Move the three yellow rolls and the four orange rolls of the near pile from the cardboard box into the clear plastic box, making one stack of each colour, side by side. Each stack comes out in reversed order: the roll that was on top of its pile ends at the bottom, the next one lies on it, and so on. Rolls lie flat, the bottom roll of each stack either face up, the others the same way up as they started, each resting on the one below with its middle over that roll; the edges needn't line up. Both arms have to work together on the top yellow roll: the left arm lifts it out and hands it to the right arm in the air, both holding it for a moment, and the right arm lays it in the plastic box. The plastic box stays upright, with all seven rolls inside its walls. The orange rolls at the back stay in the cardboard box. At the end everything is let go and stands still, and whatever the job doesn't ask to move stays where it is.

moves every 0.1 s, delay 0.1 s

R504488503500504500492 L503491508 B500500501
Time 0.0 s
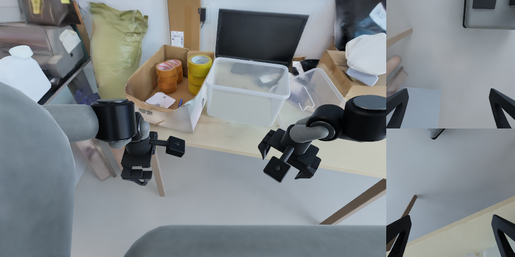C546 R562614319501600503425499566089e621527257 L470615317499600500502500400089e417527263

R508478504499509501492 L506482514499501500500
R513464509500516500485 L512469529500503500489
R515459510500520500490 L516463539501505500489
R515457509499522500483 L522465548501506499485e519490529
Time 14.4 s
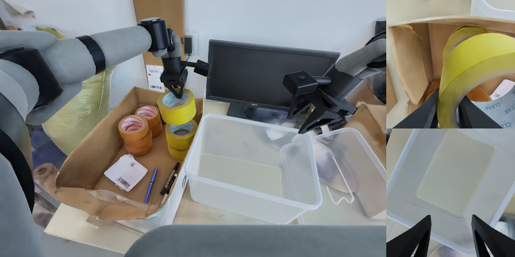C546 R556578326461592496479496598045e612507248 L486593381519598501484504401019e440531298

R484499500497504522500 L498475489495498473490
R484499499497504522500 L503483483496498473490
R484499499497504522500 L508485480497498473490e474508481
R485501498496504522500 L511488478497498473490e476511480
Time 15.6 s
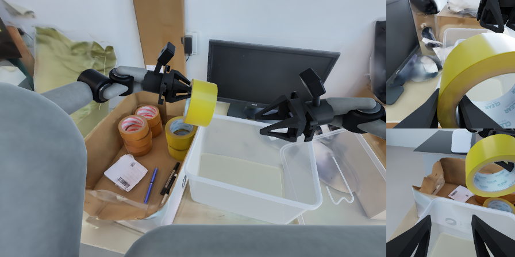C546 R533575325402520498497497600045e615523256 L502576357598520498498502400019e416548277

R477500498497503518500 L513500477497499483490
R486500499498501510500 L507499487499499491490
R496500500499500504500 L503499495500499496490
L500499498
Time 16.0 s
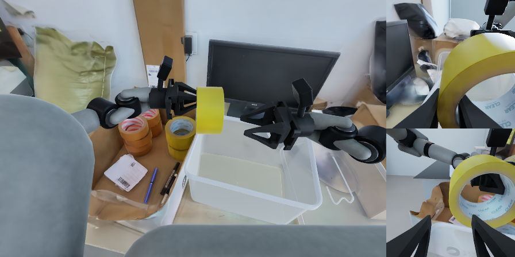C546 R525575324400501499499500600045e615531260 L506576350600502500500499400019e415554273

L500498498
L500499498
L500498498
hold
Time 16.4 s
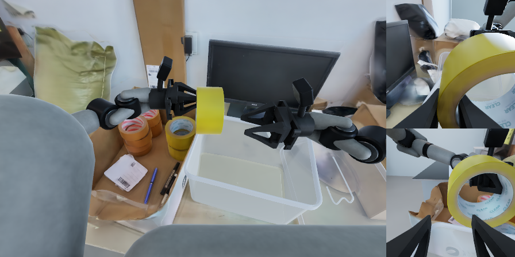C546 R526575324400500500500500600045e615531260 L506576349600501500500500400019e414554272

hold
hold
hold
R486502500
R473503500
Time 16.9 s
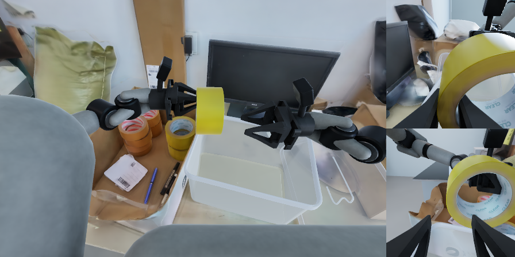C546 R525574324400500500500499600045e615532260 L506575349600501500500500400019e414554272

R460503500
R454501497
R462500497
R471498498
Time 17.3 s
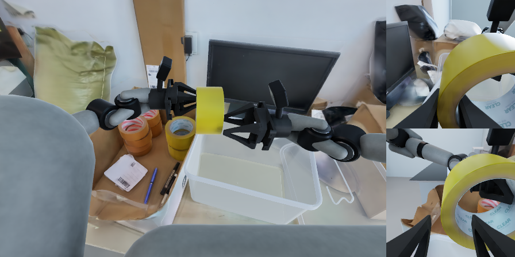C546 R514576325400500501501500600045e613537265 L506575349600501500500500400019e414554272

R485499499501500499486
R492499498500500500486
R496499498500500500493
R497500499
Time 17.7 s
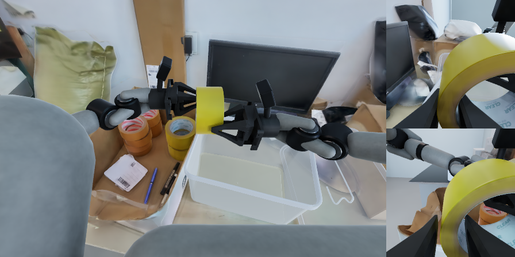C546 R508575325400499501501499600030e612539267 L506575349600500500500500400019e414554272

R497500499
R497500499
R498500499500499499469
R499500499500499499469
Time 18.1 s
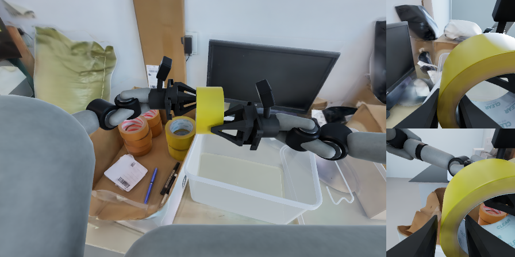C546 R507576325400500501501500600025e612539267 L506575349600500500500500400019e414554272

R499500499500500500481
R499500499500500500481
R499500499500500500481
hold
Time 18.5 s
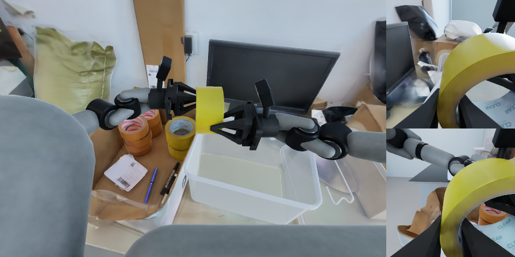C546 R507575325400500501501499600019e612539267 L506575349600500500500500400019e414554272

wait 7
L500501500500501501527
L500501500500501501527
L500501501500500501523
R501496502 L499502500499500501506
R501495503 L499502500
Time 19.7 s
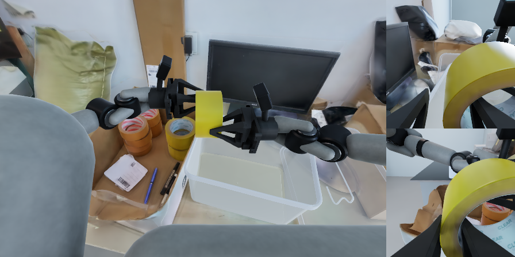C546 R507577324400501500500502600019e612539267 L506575349600501500500500400043e414554272

R501495503
R501497502 L500502500
L486502500
L471501500
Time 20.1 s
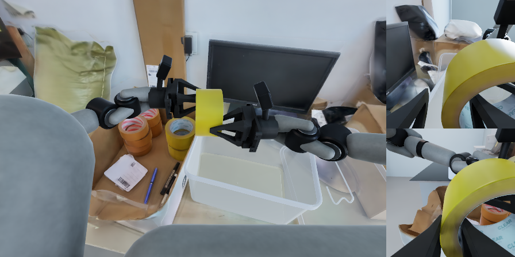C546 R507577324400501501501501600019e612539267 L506575349600501500500500400044e414553272

R515499501501500498490 L453503502502501509500
R529500500501500495490 L444508502504503519500
R539502500500501484490 L447508504505504526500
R538501498499501475490 L453503506506504528500
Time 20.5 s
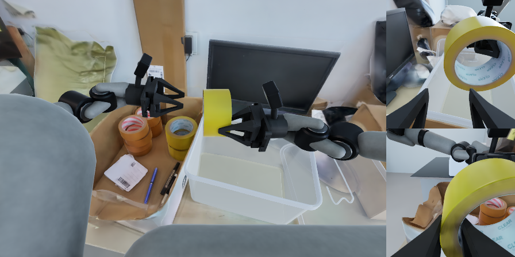C546 R512577324400503500500499600019e613536265 L491576349599512497497502400044e411547269

R534499496499500470490 L460504505506505528500
R531501495500500470490 L461507505506505528500
R529503494500501471490 L462508506505505528500
R528502493499501471490 L463507507505505528500
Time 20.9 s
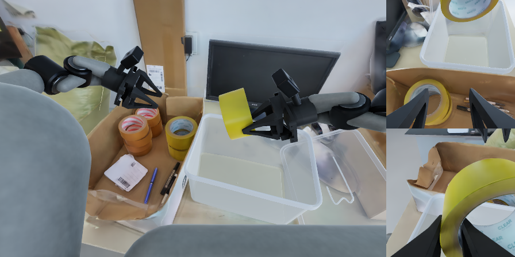C546 R525577323408540501501500600019e614518255 L474579351586550493488508401044e410536268

R529502494499501471490 L464506508506505528500
R529501496500501471490 L466506507506506527500
R528501496500501471490 L467509507505506527500
R528501496500501470490 L468512507505505527500
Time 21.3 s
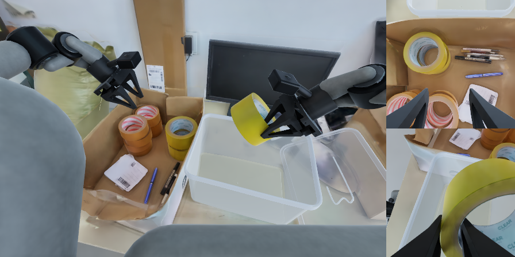C546 R537578320435576501502500600019e612509248 L457583354555583493476508403044e411530269

R528505496500501471490 L470517507505505527500
R526508496500500471490 L471525505504506527500
R524516495499500471490e490494517 L479535503503506526500
R522523495499501471490e487495525 L484541502504506525500
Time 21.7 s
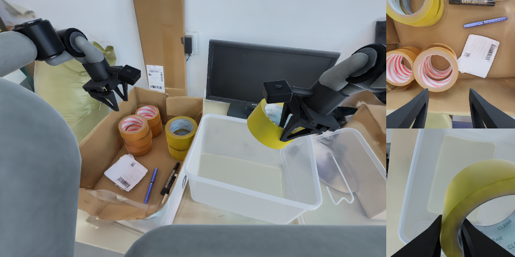C546 R548581319472596501502499600019e610506249 L443590358518598499467505406044e412529270

R515524498500501478490 L495537500502504514500e505505507
R509520506502500485490 L502529501501502504500e504505506
R506514504501501492490 L500513503
R506507503501502496490 L500502505
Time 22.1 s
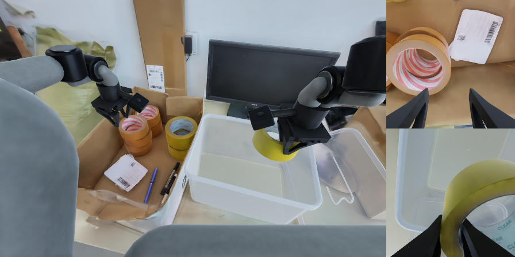C546 R552590316497600499500501600019e607506258 L440604357499600499462499408044e413531273

R506501503501502498490 L501500502
R506500503501503498490 L501500502
R506500503501503499490 L500501502
R506500503 L500500502
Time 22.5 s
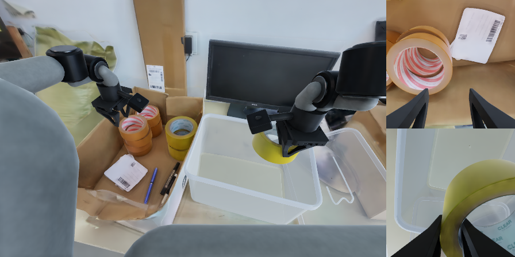C546 R552591316499600499501501600019e606506260 L440604357499600499462499408044e413531273

R504500502
R503500501
R502500501
R502501501
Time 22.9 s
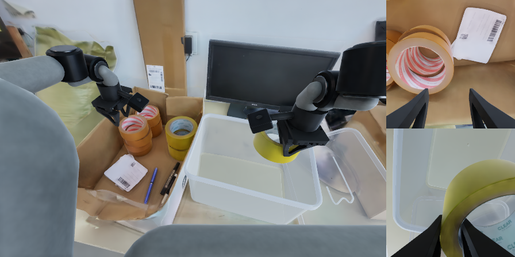C546 R553591317499600500502500600019e606506260 L440604358499600500462500407044e413531273

hold
hold
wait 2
R501512500 L500508500
R502524501 L499516500
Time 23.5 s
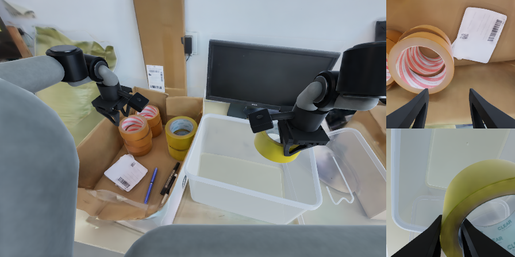C546 R554591317499600501503499600019e606507260 L440604358499600500462500407044e413532273

R503543499 L500522499
R501555498 L500524497
R500561497 L501523498
R500562497498498500490e496532525 L501523498
